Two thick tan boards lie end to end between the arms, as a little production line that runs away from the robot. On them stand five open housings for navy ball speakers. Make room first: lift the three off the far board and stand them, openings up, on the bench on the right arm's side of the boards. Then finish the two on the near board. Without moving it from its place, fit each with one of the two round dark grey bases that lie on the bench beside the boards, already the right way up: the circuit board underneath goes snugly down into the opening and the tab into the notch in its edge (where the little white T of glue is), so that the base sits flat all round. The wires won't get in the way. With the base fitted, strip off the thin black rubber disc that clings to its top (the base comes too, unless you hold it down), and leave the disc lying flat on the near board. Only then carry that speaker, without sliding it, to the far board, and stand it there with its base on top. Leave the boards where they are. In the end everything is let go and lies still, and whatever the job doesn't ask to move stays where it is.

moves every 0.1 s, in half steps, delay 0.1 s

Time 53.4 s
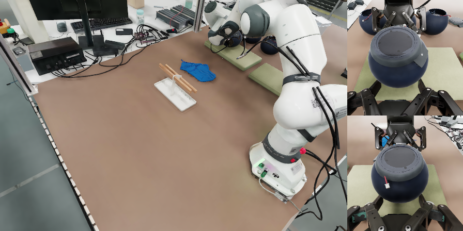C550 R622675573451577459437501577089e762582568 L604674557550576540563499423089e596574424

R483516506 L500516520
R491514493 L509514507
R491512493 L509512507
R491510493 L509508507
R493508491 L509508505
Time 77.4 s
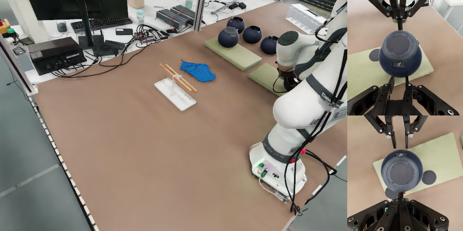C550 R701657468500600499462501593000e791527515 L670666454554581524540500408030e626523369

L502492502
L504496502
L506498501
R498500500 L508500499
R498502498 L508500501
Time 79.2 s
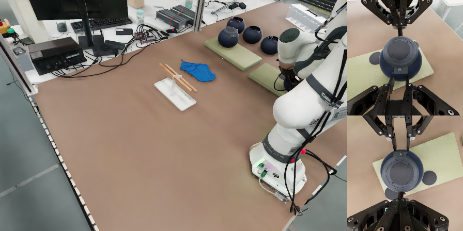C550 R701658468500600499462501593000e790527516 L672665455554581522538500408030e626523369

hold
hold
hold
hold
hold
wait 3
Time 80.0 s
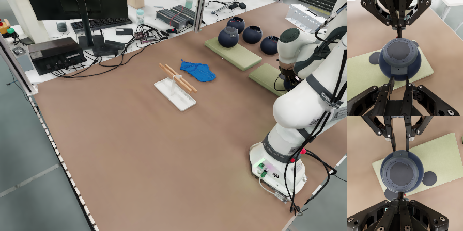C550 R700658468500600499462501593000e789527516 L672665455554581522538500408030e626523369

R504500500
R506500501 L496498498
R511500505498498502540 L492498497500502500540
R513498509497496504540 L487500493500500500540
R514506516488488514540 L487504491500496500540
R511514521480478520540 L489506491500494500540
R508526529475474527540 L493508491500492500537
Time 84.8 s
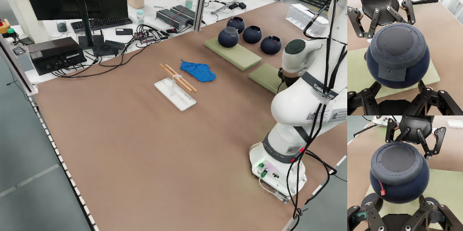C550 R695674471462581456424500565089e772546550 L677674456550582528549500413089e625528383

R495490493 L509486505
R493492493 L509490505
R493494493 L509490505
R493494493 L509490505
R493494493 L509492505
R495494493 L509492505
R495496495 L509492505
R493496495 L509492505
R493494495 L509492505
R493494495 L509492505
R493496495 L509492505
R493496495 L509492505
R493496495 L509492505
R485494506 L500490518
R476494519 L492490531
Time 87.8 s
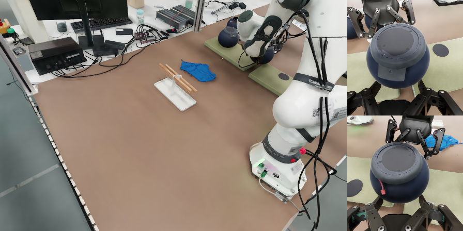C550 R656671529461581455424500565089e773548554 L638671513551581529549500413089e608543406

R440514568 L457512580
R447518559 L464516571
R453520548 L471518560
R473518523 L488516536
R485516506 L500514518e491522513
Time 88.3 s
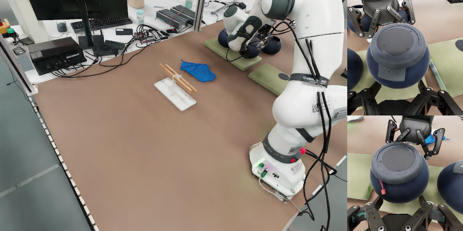C550 R644675545462581455424500565089e768558559 L626675530551581528549500413089e604554415

R493514495 L509512507e493512507
R491514493 L509512505
R493512493 L509508505
R493508493 L509504505
R500502502 L500498500
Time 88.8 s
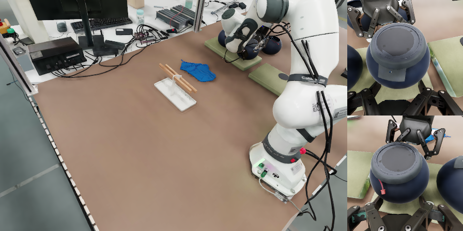C550 R644679546462581455424501565089e766561560 L626679531551581528548500413089e602557417

R507500507 L493496495
R516498516 L482494488
R525498525 L474496481
R522500519 L478498483
R513502510 L488500487
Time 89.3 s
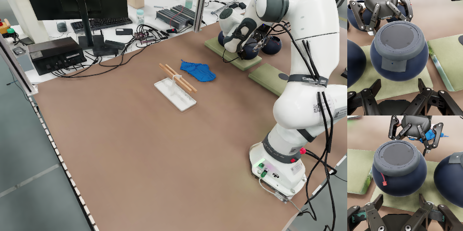C550 R646677550461580455424500565089e768560561 L622677529551581528549500413089e601555415

R506504501 L499502492
R506506501 L499502494
R506506501 L498502496
R506506501 L498502496
R502502502 L500502496
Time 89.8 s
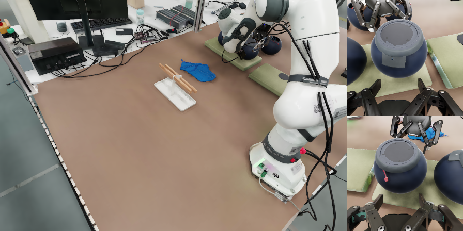C550 R647678551462580455424500565089e769559561 L621677528551581528548500413089e600555415

hold
hold
hold
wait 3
R502492504 L496490498
R507482507 L491482495
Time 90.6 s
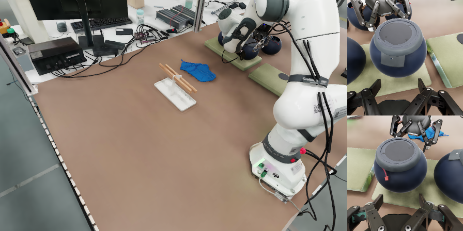C550 R647678551462581455424500565089e770558561 L621677528551581528548500412089e600554414

R516458514 L482458488
R522442519 L476444483
R525432523 L469432479
R525434523 L471434479
R523438521 L474440481
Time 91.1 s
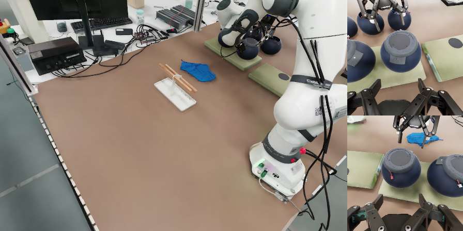C550 R651665556461581455424500565089e775551560 L615664525551581529549500413089e600547408

R523438521 L474442481
R518456514 L480460486
R513474507 L487474490
R504494500 L498494496
hold
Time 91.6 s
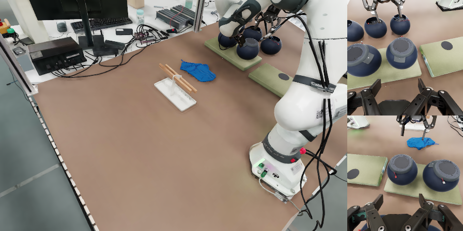C550 R655653560462581455424500565089e781544557 L610653522551581529548500413089e600541402

hold
hold
hold
hold
hold
hold
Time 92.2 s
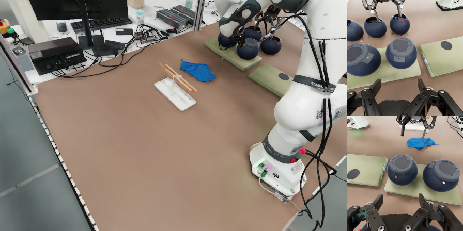C550 R655653560461581455424500565089e781544557 L610653522551581528548500412089e601541402

hold
hold
hold
hold
hold
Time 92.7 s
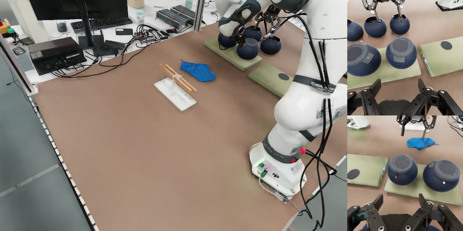C550 R655653560461581455424500565089e781544558 L610653522551581528548500412089e601541402

hold
hold
hold
hold
hold
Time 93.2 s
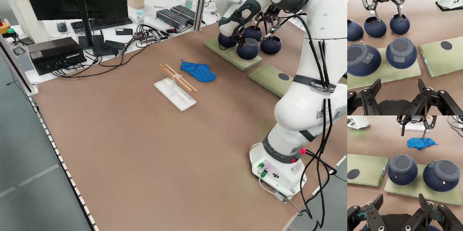C550 R655653560462581455424500565089e781544558 L610653522551581528548500412089e600541402

done
